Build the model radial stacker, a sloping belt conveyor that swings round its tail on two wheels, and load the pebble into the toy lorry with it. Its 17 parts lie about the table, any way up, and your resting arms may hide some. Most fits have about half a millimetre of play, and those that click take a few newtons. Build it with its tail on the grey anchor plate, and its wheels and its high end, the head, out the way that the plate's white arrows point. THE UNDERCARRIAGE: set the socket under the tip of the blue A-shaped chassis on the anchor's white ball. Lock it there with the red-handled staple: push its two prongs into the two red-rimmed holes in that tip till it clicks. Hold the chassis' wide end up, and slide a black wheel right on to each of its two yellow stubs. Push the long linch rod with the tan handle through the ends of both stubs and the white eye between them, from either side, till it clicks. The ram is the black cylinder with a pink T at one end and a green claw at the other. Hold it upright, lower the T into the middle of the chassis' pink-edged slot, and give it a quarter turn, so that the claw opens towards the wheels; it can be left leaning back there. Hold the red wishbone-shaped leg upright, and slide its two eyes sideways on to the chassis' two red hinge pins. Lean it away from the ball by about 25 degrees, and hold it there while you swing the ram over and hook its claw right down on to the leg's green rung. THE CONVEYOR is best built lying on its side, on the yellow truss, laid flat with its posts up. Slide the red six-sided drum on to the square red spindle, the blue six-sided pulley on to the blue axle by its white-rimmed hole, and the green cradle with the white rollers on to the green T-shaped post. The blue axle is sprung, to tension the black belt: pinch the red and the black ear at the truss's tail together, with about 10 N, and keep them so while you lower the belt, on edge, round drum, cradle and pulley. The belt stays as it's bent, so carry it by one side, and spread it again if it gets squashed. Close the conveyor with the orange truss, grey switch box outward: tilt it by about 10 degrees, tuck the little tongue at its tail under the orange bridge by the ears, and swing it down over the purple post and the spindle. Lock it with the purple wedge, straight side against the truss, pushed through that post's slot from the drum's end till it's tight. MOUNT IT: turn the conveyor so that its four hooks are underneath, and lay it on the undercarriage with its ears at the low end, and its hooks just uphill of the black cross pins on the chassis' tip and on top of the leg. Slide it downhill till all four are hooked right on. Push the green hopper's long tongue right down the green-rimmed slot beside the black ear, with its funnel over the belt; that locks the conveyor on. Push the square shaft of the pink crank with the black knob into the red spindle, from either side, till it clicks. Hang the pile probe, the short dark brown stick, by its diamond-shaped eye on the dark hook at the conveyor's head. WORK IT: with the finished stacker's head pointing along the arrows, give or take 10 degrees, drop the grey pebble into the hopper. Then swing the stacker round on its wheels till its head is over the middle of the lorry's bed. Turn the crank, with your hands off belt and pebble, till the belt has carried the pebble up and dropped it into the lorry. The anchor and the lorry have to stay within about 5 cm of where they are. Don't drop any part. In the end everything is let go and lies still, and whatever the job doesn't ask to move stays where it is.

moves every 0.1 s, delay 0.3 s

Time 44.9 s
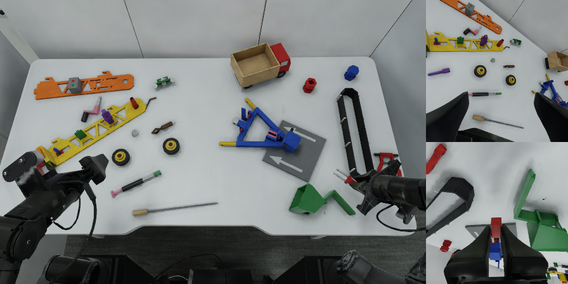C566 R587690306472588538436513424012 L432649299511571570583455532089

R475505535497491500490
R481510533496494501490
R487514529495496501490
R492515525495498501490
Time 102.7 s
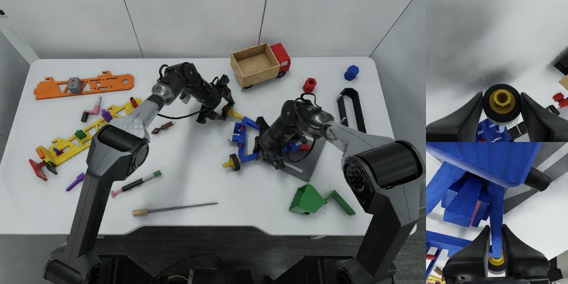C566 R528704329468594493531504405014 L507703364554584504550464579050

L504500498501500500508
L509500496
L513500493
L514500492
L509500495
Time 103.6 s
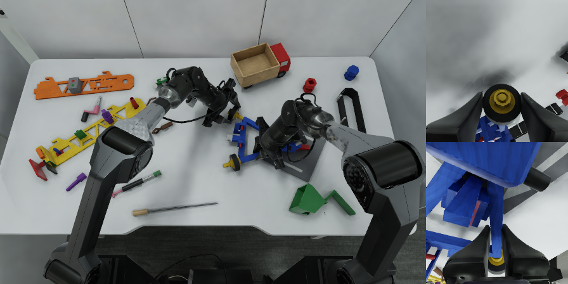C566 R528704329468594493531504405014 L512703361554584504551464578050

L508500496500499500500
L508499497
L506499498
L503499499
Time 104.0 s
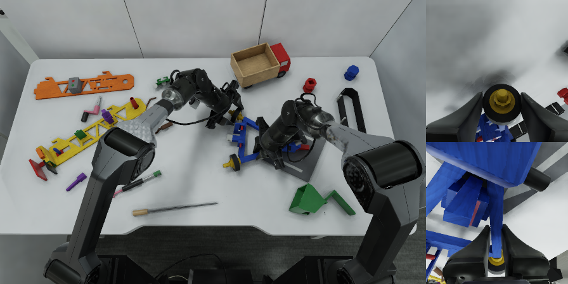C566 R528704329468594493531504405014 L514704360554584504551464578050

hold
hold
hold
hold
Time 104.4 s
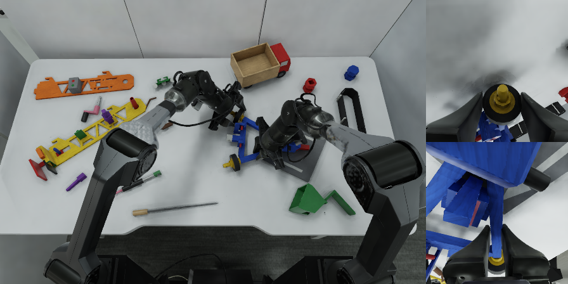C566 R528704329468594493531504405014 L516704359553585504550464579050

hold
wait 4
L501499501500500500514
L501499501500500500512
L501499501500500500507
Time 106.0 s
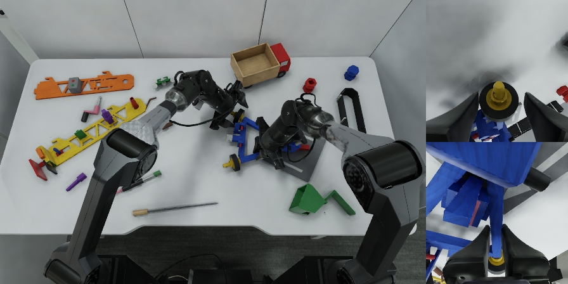C566 R528704329468594493531504405014 L517703359554584505550463579061

L499502499
L499502499
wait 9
L493489500
L486478499
L480471498503503501500
L476467499506506501500
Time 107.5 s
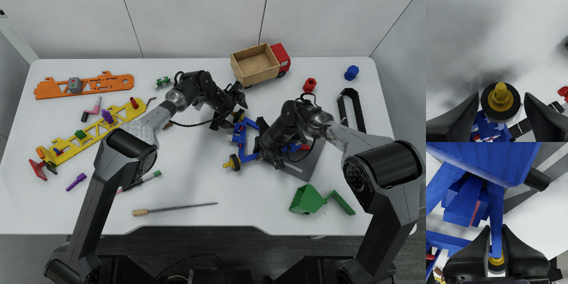C566 R528704329468594493531504405014 L516703359553585505550464579061

L474474498510512502477
L473481495513517504477
L472486492514520505487
L472487491515520505500
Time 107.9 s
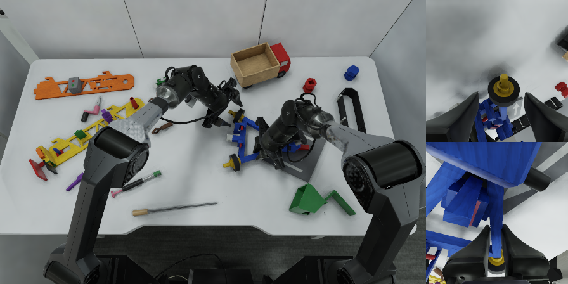C566 R528704329468594493531504405014 L511697358553585505553463577056

L472487491515521505500
L473487492516521505500
L473488492516521505500
L472488491516520505500
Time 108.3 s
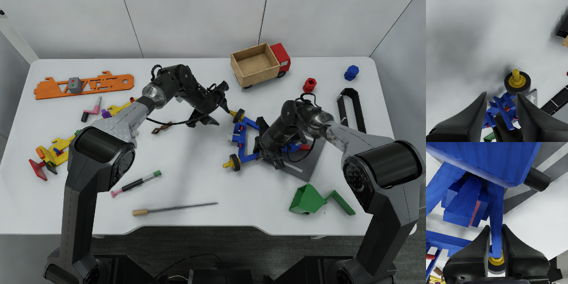C566 R528704329468594493531504405014 L501694353549587503569459559039

L472489489516520504500
L472490488515521504500
L473491488515521505500
L473491487515522505500
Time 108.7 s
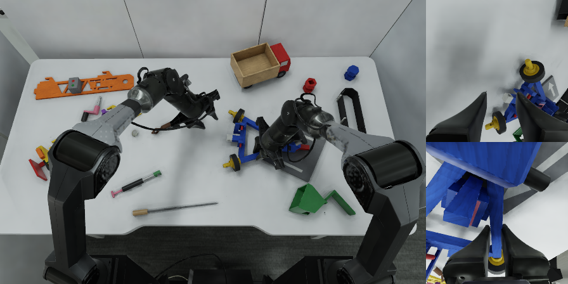C566 R528704329468594493531504405014 L492691349546589504582456536039

L473492485514522505500
L473493484514522505500
L474494483514522505500
L474495482514522505500
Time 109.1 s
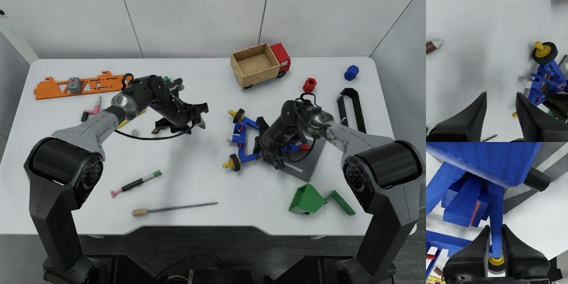C566 R528704329468594493531504405014 L483690342543590504590457509039

L474495482513522505500
L474496481512522505500
L475497480512522505500
L475498478512522505500
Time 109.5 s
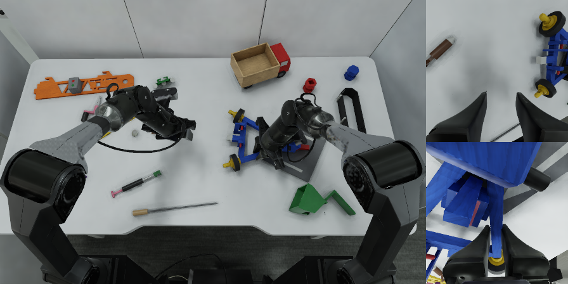C566 R528704329468594493531504405014 L474689335539592504591462482039

L476499477512523504500
L476500477511523504500
L477501476511523505500
L477502475511523505500
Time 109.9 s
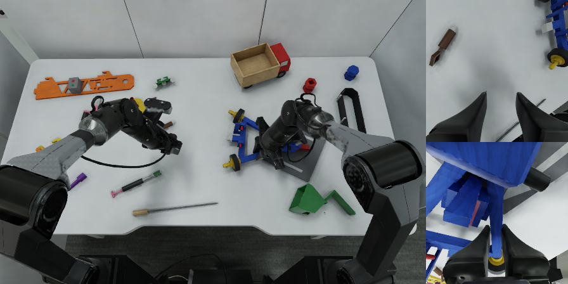C566 R528704329468594493531504405014 L465689327536593503585469457039

L477503475511523505500
L478503474510523504500
L479504473509523504500
L479505473509524504500
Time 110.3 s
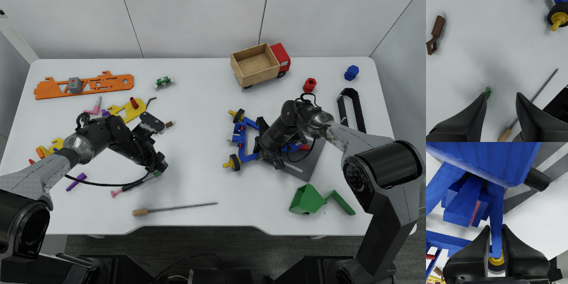C566 R528704329468594493531504405014 L458690317533594502572477434039

L479506472509524505500
L480507471509524505500
L482507473508522504500
L485507477507520503500
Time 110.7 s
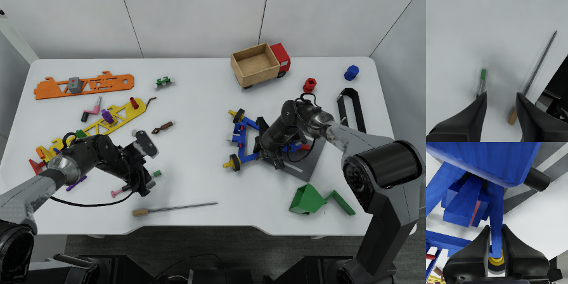C566 R528704329468594493531504405014 L451692307530595501553484417039

L487505482506516502500
L492503491505511502500
L493502493505508502500
L494502494504507502500
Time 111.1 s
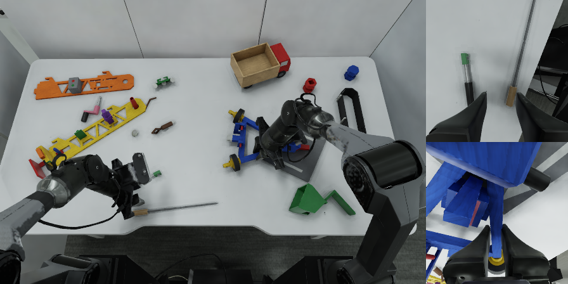C566 R528704329468594493531504405014 L446694298527596500532491406039

L494502493504507501500
L495502494503507501500
L495502495503507501500
L496502495503506501500
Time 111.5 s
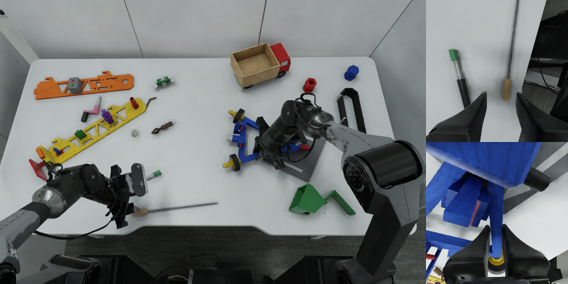C566 R528704329468594493531504405014 L444695294526597500523494403039

L495502495503506501500
L496502496503505501500
L497501499503503501500
L498500502503501500500
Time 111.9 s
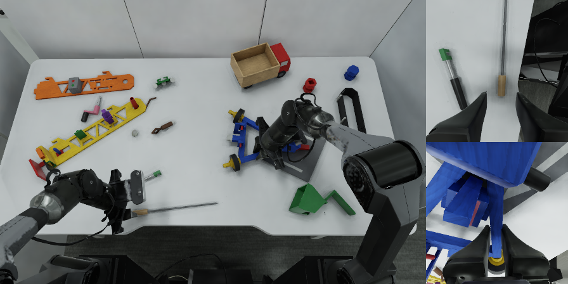C566 R528704329468594493531504405014 L443696291525597499516495401039

L498499503
L499499503
L499499503
L500499502
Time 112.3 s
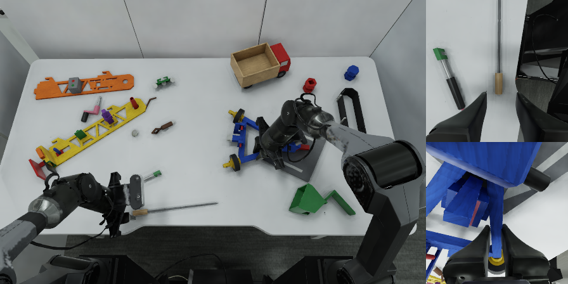C566 R528704329468594493531504405014 L442697290525597499512496401039

hold
hold
hold
hold
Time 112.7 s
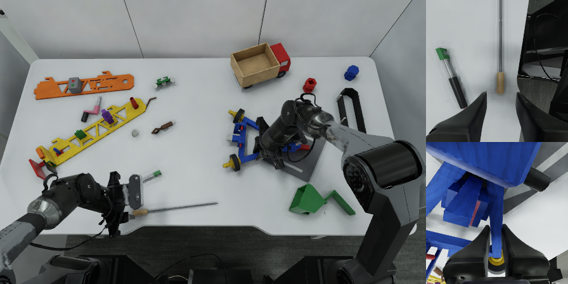C566 R528704329468594493531504405014 L442696291525597501512498401039

L502510501
L504519501
L504518501
L504518500
L505517499
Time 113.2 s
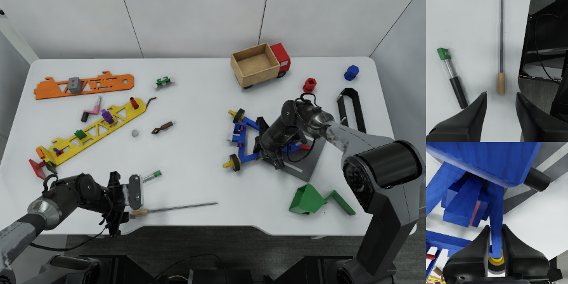C566 R528704329468594493531504405014 L442697291525597502513499401039

L505517498
L504514499
L503511499
L503511498
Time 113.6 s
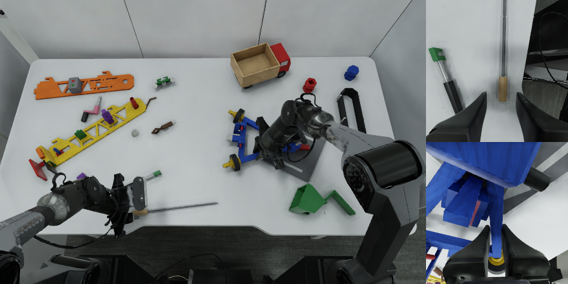C566 R528704329468594493531504405014 L443703291525597503514499401039

L503511498
L503510497
L502509498
L502508497
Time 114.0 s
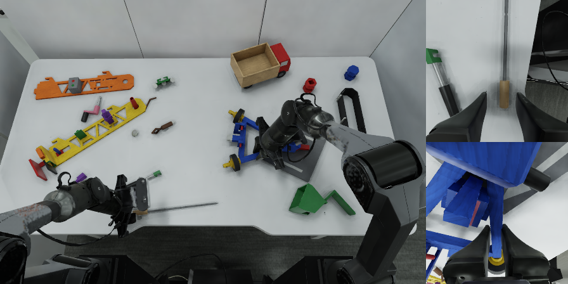C566 R528704329468594493531504405014 L444706292525597503514500401039

L502506497498501501484
L502505496498501501484
L501504496498501501491
L500503497
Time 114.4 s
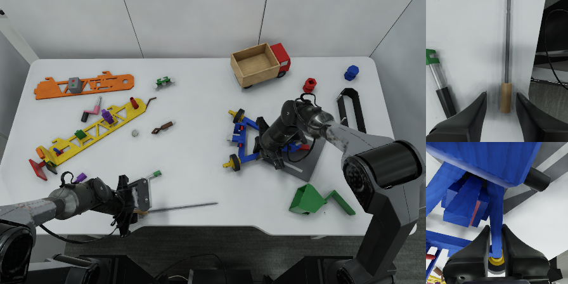C566 R528704329468594493531504405014 L444708292525597504514500401039

L500503497
L500503496
L500502497498501500477
L500501498499501500477
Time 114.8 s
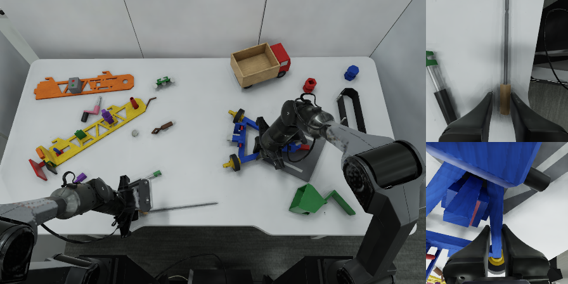C566 R528704329468594493531504405014 L444708292525597503513500401023

L500500499500501500487
L500500499500500500488
L500500499500500500488
hold
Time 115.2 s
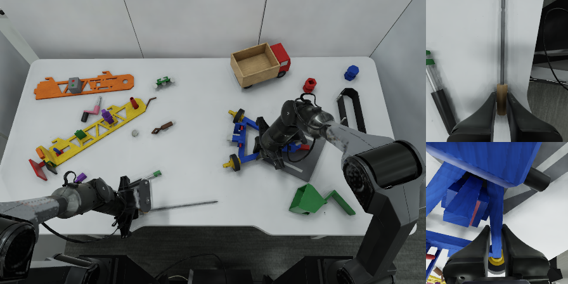C566 R528704329468594493531504405014 L444709292524597503513499401013

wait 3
R498501506500506500490 L500487500
R497501511499512499490 L500473500
R496501516499517499490 L499468501501495500490
R496502518499519498490 L498468505503490501490
R497502518499519498490 L500475509505483501490
R498503517499518498490 L502480511506478501490
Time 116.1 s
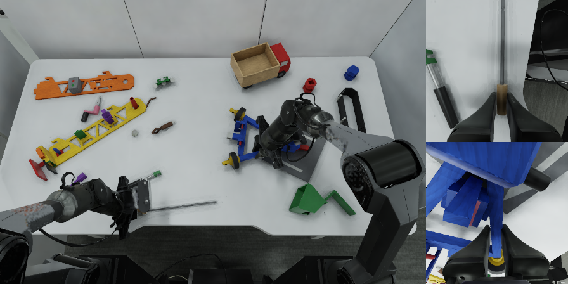C566 R528704331468594495525503403014 L444705291524597502513499401013

R499502515499515498490 L508486512505477501490
R500502513499513498490 L512489512504477501490
R500502509500510498490 L519493512503478500490
R500502507500507499490 L524494515503479499490
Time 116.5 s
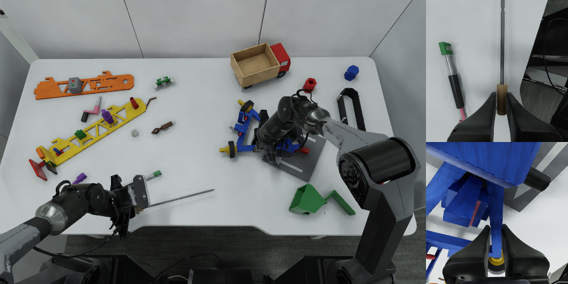C566 R527705336469595500505502400014 L443699290520598508529502404013

R500502505500504499490 L530497514503480499490
R500501503 L533499512502481499490
R500501502 L536502509502482499490
L538504507503482498490
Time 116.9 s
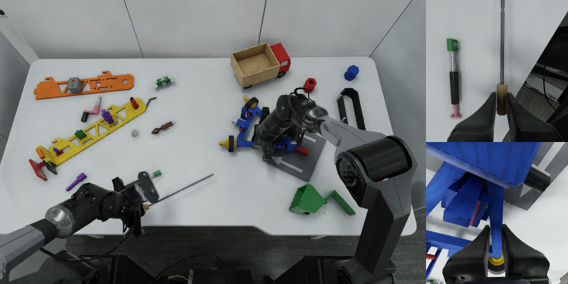C566 R527705339470595503496502400014 L448698290515598512549503413013

L539505504503482497490
L537504503503483496490
L532502504503486495490
L528501504503487495490
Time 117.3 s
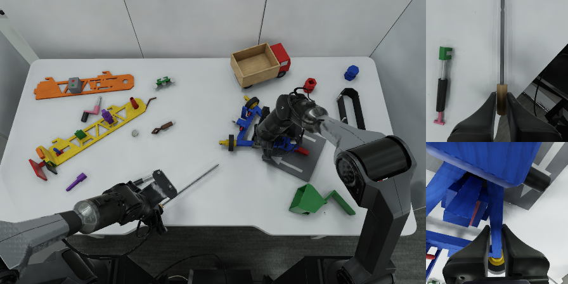C566 R527705339471596503495502400014 L458701290510599514564504423013

L525500504503488495490
L522500504503489495490
L520499504503491495490
L519499504502492495490
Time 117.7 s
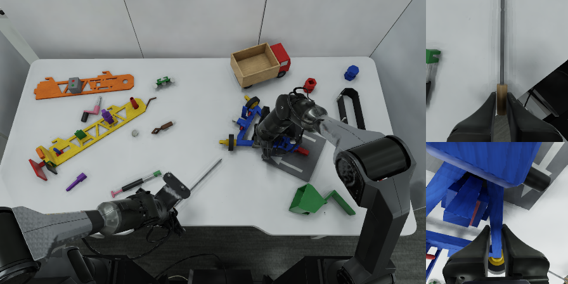C566 R527705339471596503494501400014 L465703288508598516575505434014

L516497505502495495490
L516497506502492494490
L517497507503489493490
L519497508503486492490
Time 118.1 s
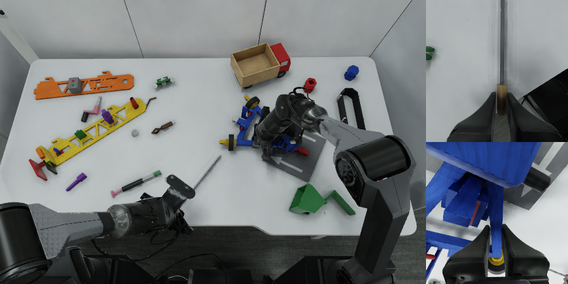C566 R527705339471596503494501400014 L468705287508598518581505441014

L517496507503489493490
L514495507502494495490
L511495506502497496490
L510495505502499497490
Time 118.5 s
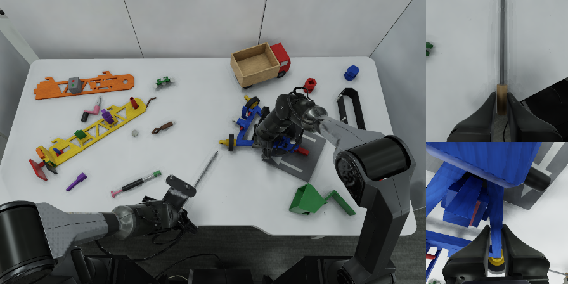C566 R527705339471596503494501400014 L471706287509597521587503450014

L509495505501499497490
L509496505501499497490
L507497504
L504498503
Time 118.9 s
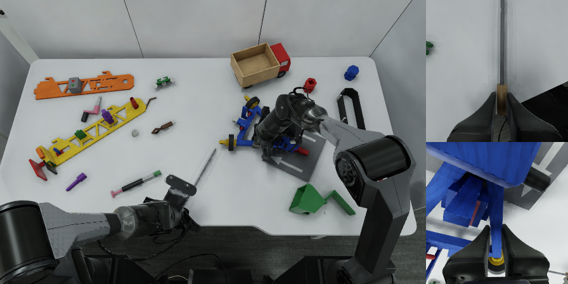C566 R527705339471596503494501400014 L472705288510597522588502453014

L502499501
hold
hold
hold
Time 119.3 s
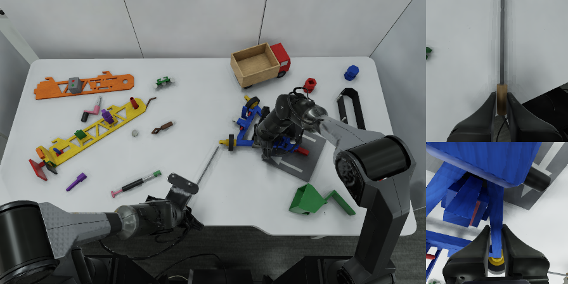C566 R527705339471596503494501400014 L473705289511597523588501453014

L501500501501501499490
L502500501502502499490
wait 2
L498501499
L498501498
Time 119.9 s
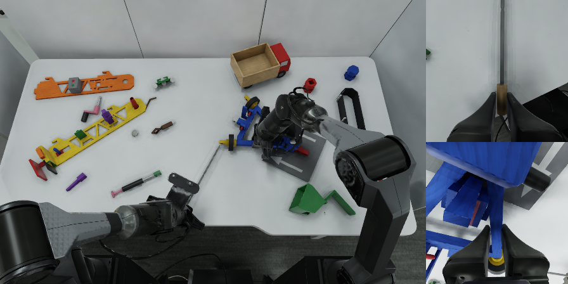C566 R527705339471596503494501400014 L474705289513596524588500453014

L498501498
L498501498
L497501499
L498501499
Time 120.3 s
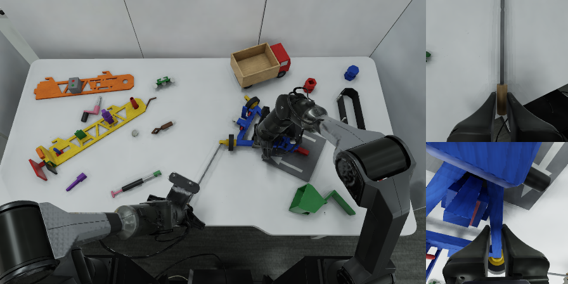C566 R527705339471596503494501400014 L475704290513596524588500453014

hold
hold
hold
hold
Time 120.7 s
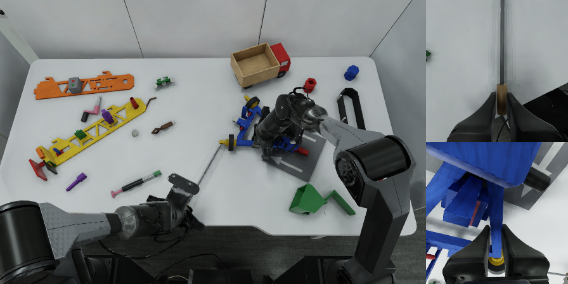C566 R527705339471596503494501400014 L474705289513596524588500452014

hold
L501500501
L501500502
L502499504
L503499505
L504499506
L505499507
L505499508
L505499508
L505499508
L505498508
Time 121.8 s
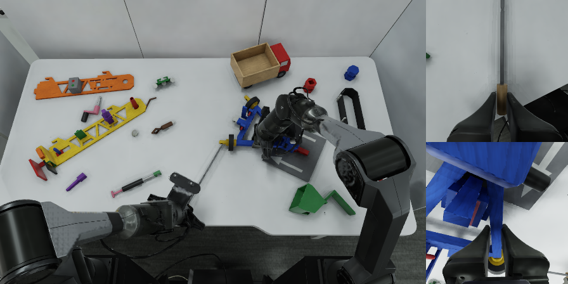C566 R527705339471596503494501400014 L475705290513596524587501451014

L504498507
L503498505
L502499504
L502499504
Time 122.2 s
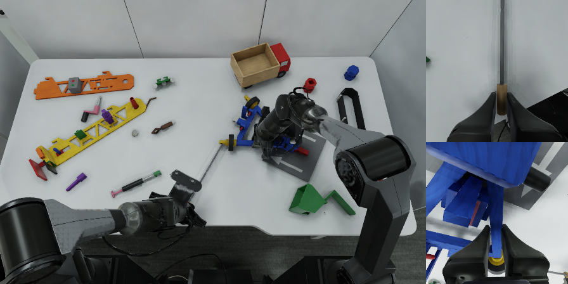C566 R527705339471596503494501400014 L476705291513596524588500452014

L502499504
L502499503
L501499502
hold
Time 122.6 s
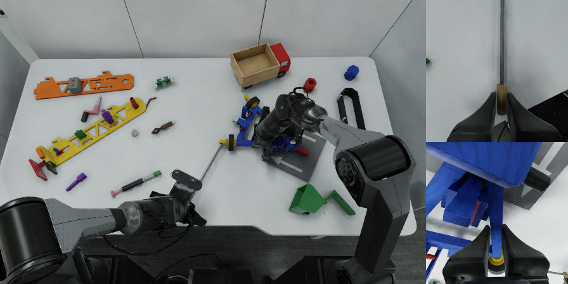C566 R527705339471596503494501400014 L476705292513596524588500452014

hold
hold
hold
L504499507500500500507
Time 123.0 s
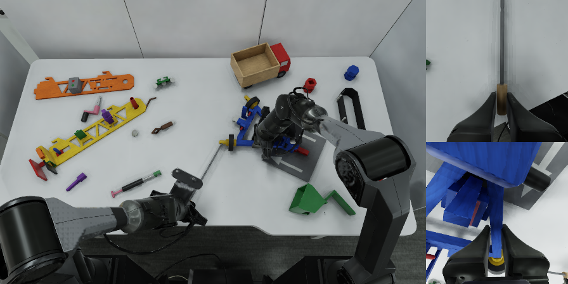C566 R527705339471596503494501400014 L476705292513596524588500452014

L508499514
L511499520
L511499521
L510500521
L510500520
